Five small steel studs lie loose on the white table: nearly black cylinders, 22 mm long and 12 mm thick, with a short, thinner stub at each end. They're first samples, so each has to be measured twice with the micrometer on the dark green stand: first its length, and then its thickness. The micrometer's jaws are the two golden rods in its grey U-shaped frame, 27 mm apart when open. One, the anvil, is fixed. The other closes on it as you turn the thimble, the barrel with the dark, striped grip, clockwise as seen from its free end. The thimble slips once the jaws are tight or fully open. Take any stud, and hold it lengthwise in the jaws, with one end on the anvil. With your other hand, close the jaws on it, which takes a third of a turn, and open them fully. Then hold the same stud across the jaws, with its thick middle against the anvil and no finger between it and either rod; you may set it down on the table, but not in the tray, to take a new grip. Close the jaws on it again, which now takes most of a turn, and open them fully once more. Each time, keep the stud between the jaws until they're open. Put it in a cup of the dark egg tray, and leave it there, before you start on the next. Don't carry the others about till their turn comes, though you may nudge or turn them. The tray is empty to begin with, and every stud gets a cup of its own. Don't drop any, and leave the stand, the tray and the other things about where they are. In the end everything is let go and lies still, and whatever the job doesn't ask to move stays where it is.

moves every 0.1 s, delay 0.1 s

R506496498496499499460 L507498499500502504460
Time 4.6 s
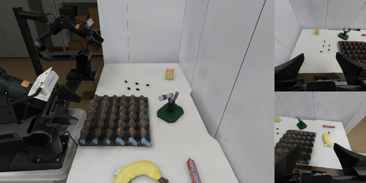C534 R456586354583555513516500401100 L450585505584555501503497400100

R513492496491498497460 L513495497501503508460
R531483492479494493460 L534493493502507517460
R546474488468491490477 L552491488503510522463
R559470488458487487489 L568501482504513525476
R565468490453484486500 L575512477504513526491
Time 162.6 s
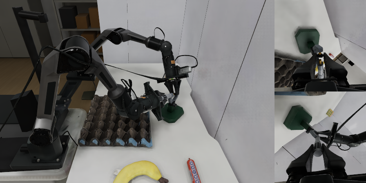C534 R530613408564530571465429562024 L547623424518582446574452452021

R500500500498500499519
R500500500499500499519
R500500500516507518511
R500499500533515536500
R500499500547520550500
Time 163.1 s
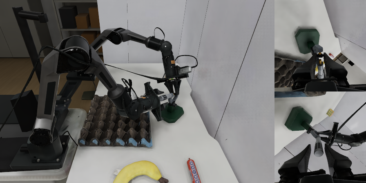C534 R530614407564531570474423558042 L547623424518582446574452452021

R500499500551522555500
R500499501553523557500
R500499501553523557500
R500499501553523557500
R500499501553523557500
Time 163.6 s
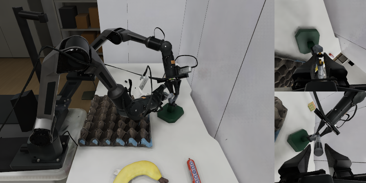C534 R530613407564532570550414493042 L547623424518582446574452452021

R500499501553523557500
R499499501553523557500
R499499501537516539500
R499500501520509521500
R499500501507503507500
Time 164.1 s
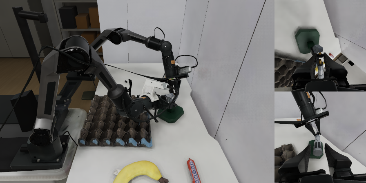C534 R531613407564532570576486437042 L547623424518582446574452452021

R500500500503501502500
hold
hold
R499500501502500501476
R499500501502500500476
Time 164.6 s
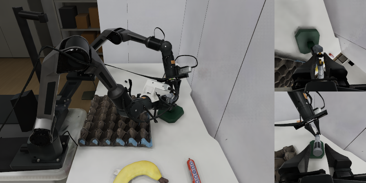C534 R531613407564532570576490435036 L547623424518582446574452452021

R500500500485493482487
R500500501468485463494
R500500501455479449494
R499500501450477444494
R499500501449477443504
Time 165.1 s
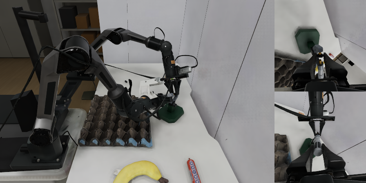C534 R531613407564531570572445458024 L547623424518582446574452452021

R499500501449476443500
R499500501449476443500
R499500501448476443500
R499500501448476443500
R499501501448476443500
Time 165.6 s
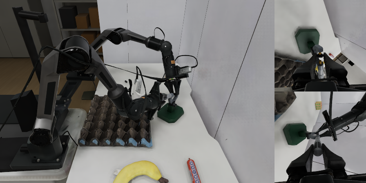C534 R531613407565530570509406533024 L547623424518582446574452452021

R499501501464483461500 L498498499
R499501501480491479500 L497496498
R499501501492496493500 L492488505
R499501501497498498500 L489479511501501499490
L468479515509508497490
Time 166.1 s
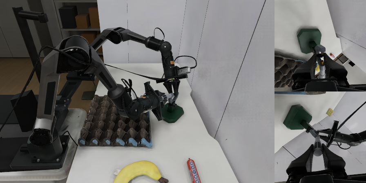C534 R531613407565530570466429562024 L546623426518583447575454452021

L447484518517515496490
L430495515521521496490
L423502509521523496490
L422507506520523496490
L424509507519523497490
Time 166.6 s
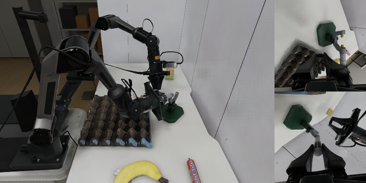C534 R531613407565530570465429562024 L523621435510593465562467429021

L425511507518523498490
L425513507518522499490
L429515506517521500490
L432517505516520501490
L444516504513517501490
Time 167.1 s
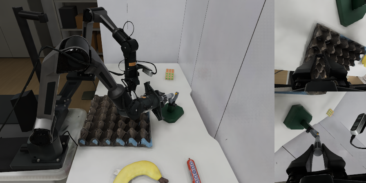C534 R531613407564530570465430562024 L492628440502599489536490407021

L454515503510514501490
L471511501505509500490
L482509499502504499490
L491504497
L495500496
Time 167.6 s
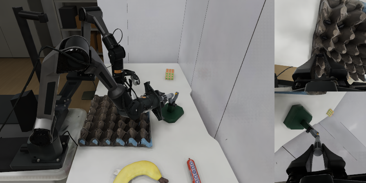C534 R531613407564530570465430562024 L477635442499600501522502403021

L497497496
L497497497
L497497497
L498497498
L499498498
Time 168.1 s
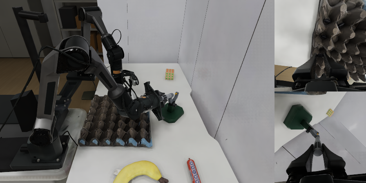C534 R531613407564530570465430562024 L476635441500600501522501402021

hold
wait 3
L500508500
L500516500
L500523500
L500529501
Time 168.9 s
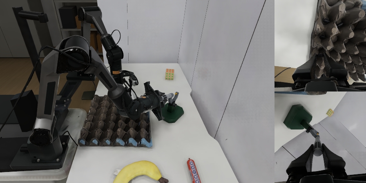C534 R531613407564530570465430562024 L476636441501600500522500402021

L500525501
L500519502
L500512502
L500508502
L500506503
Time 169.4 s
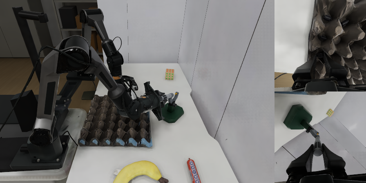C534 R531613407564530570465430562024 L476643440501600500521499402021

L500505503
L500505503
L500504502
L500503502
hold
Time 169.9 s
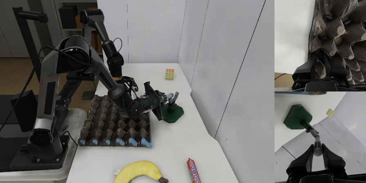C534 R531613407564530570465430562024 L476644441500600500522500402021

hold
hold
hold
L500500500500501501514
L500499500500501501506
L500497500
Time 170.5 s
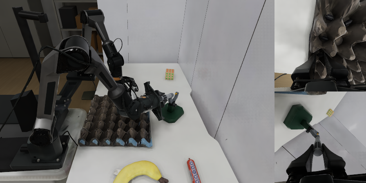C534 R531613407564530570465430562024 L476644441500600501522501402026

L500495499
L500482499
L500468498499502500500
L502464511499523500500
L503467524499543500500
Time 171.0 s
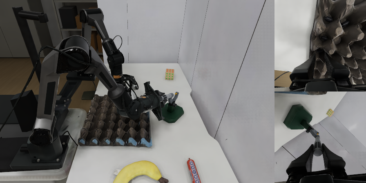C534 R531613407564530570465430562024 L476640442500600501518501402027

L503477541500556500500
L503486553501558500500
L503493560501556501500
L504497562500554501500
L505501565500550500500
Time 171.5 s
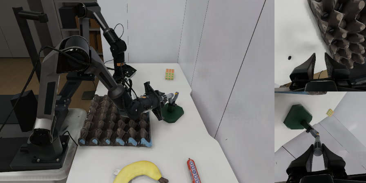C534 R531613407564530570465430562024 L479633461499600502449501414027

L506503567499546499500
L508508569498531499500
L509512570498518499500
L508517558498508498500
L507519547498504498500
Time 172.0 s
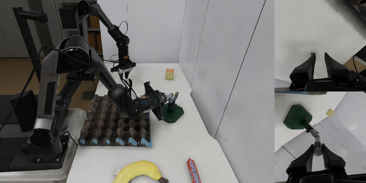C534 R531613407564530570465430562024 L481637491497600502416499446027

L504519528499502499500
L502517514
L501511504
L500505500
L500502499
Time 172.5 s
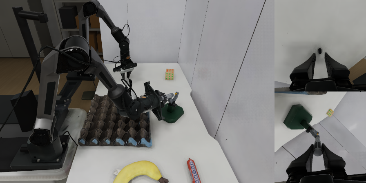C534 R531613407564530570465430562024 L483643501499600501415499448027

hold
L499501499
L499501498
L499501498
hold
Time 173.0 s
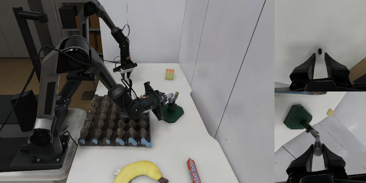C534 R531613407564530570465430562024 L483643501499600501415499448027

hold
hold
hold
L500506500500498500500
L500511500500496500500
L500515500500497500500
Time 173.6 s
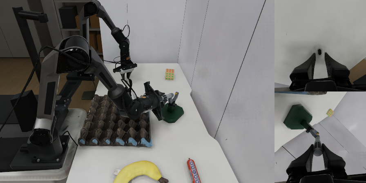C534 R531613407564530570465430562024 L483644501498600500415499448027

L501516500
L501512500
L501509500
L501504500
hold
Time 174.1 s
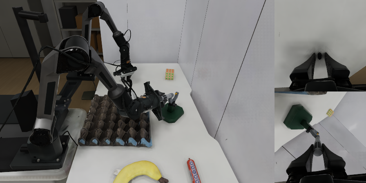C534 R531613407564530570465430562024 L483650501498600500415499447027

hold
hold
L500501500500498499478
L500501500500499499478
L499501500500499500490
L499501500500500500495
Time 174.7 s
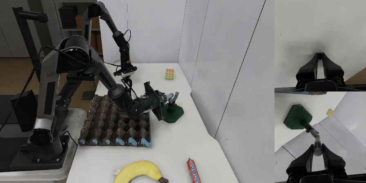C534 R531613407564530570465430562024 L483650501499600500416499446011

L499493500499499500495
L500484499499497500494
L508471489495485499490
L518460480491473498490
L530456468488463498490
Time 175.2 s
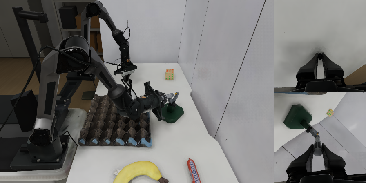C534 R531613407564530570465430562024 L484646499500600498421498438011

L536457460486460499490
L539460454485460500490
L540462452484460501490
L540466450484461503490
L540469449483462505490
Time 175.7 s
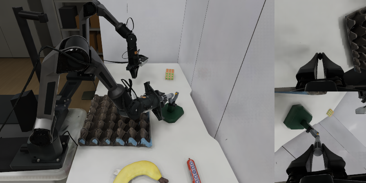C534 R531613407564530570465430562024 L500632484507598481466485407011

L541472448483464507490
L542473447483465508490
L542474446483465509490
L542474446483466509490
L542475445482467510490
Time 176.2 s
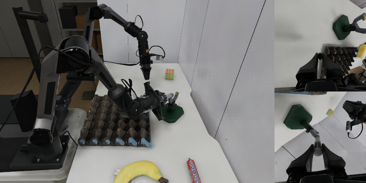C534 R531613407564530570465430562024 L517623463512593465519464409011

L542476444482468511490
L541479444482469512490
L540480444482471512490
L536484449484475511490
L532486453486479510490
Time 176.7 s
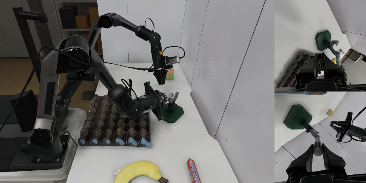C534 R531613407564530570465430562024 L535619442517586452563453438011

L525490460491488507490
L520493465495495503490
L511495475
L506497483
L502494491
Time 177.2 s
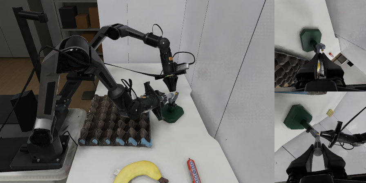C534 R531613407564530570465430562024 L545620428518583447576453454011

L500491495
L499489497500502498490
L499488497500503498490
L499488497500503498490
L499488497500503498490
L499490498
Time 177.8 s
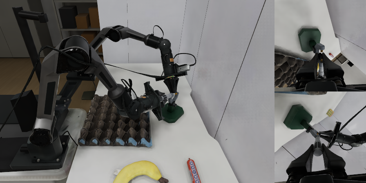C534 R531613407564530570465430562024 L546621426518583447576454454011

L499493499
L500494499
L500495500
L501496500
L500497500
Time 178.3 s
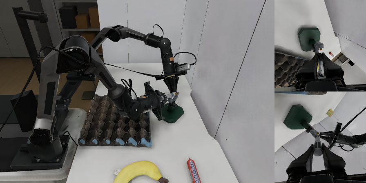C534 R531613407564530570465430562024 L545619426518583446574453452011

hold
hold
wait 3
L501506497
L503510495
L504512493
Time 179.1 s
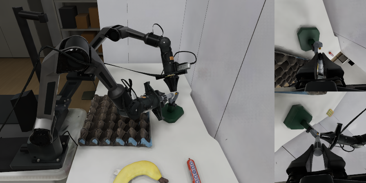C534 R531613407564530570465430562024 L546619426518582446574453452011

L504514493
L504512495
L504509497
L504508499
L504508500
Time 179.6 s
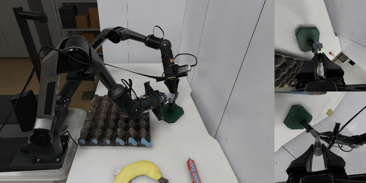C534 R531613407564530570465430562024 L546621424518582446573453451011

R500500500516507517500 L505507501
R500500500532515535500 L506507502
R500500500544520549500 L506506502
R500500500549522555500 L505505502
R500500500551523556500 L505505503
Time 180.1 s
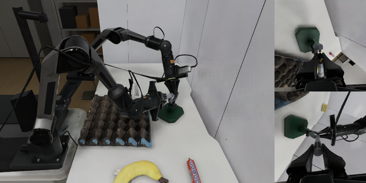C534 R531613407564531570502408539024 L546622424518583446574453451011

R500500500551523556500 L504505503
R500499500551523556500 L503504502
R500499500552523556500 L503502501
R500499500552523556500 L502501501
R500499500552523555500 L502501501
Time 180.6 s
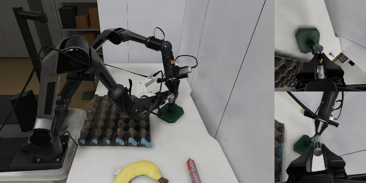C534 R531613407564532570569437465024 L547623424518582446574453452011

R500499501552523555500
R500498501552523555500
R500499500536516538500
R501499500520510520500
R501498500508504506500
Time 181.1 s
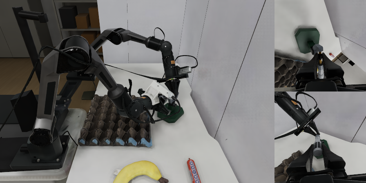C534 R530613407563532571568522430024 L547623424518582446574453452011

R501499499504502502500
R501499499503502501500
R501499499503502501500
R501499499486494483500
R501499500470486465500
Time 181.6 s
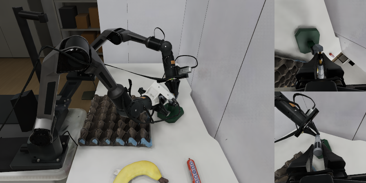C534 R530613407564531570566524429024 L547623424518582446574453452011

R500499500456480450500
R500499501451478445500
R500498501450477443500
R500499501450476444500
R500499501450476444500
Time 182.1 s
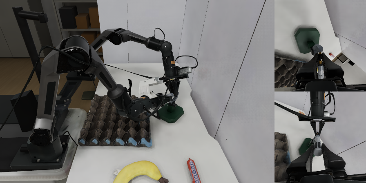C534 R531613407564531570571442460024 L547623424518582446574453452011

R499499501450476444500
R500499501449476443500
R500499501449476443500
R499499501449476443500
R499500501449476444500
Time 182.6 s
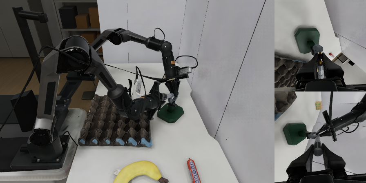C534 R531613407565530570508406533024 L547623424518582446574453452011

R499500501464483461500 L498498500
R499500501480491479500 L497497499
R499500501492496492500 L495489506501499500490
R499501501497498497500 L493481513
R500500500498498499500 L487488532509497505490
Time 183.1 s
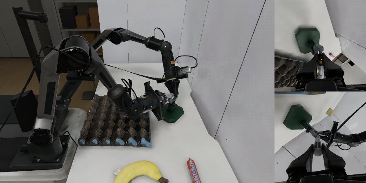C534 R530613407565530570466429562024 L547623424518583447574453452011

R499500501 L482499548517494510490
R500500501 L477517559523492514490
L474530562525492515490
L475537558524492514490
L476538552522493513490
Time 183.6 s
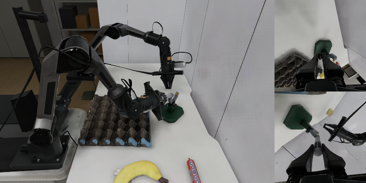C534 R530613407564530570465430562024 L542627445512595470583474451011

L479535545519493511490
L481535540517494510490
L483535532515495509490
L485535526513496508490
L488531517508497506490
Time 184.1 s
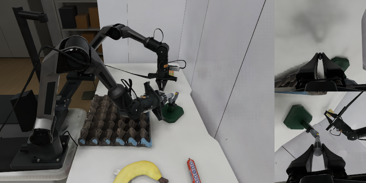C534 R530613407564530571464431562024 L537640461504600494589494455011

L491527511505499504490
L493520506502500502490
L494514503
L495508501
L495505501
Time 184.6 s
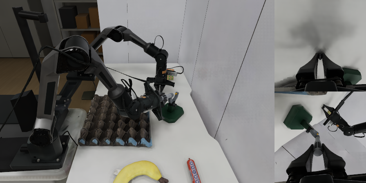C534 R530613407564530571464430562024 L535649465502600499590498457011

L495503501
L494503501
L494503501
L494503501
L495502501
L496502501
